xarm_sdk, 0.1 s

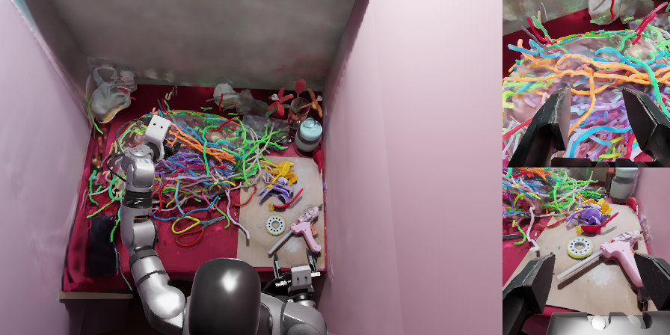R 160 -138 95, 92 18 -33, 19 -98 -1, 80. L 441 214 179, 65 -24 -72, -36 -93 -1, 50. Camera 42 -20 1108, 34 1 -94, 5 -100 1
right.set_servo_cartesian([160.0, -138.4, 95.5, -179.1, -70.5, 10.3])
right.set_gripper_position(850)
left.set_servo_cartesian([441.0, 213.7, 178.7, -179.6, -43.7, -21.2])
left.set_gripper_position(530)

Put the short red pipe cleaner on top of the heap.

right.set_servo_cartesian([160.0, -138.4, 95.4, -179.1, -70.5, 10.3])
left.set_servo_cartesian([416.2, 179.8, 181.1, -176.4, -46.2, -32.5])
left.set_gripper_position(532)
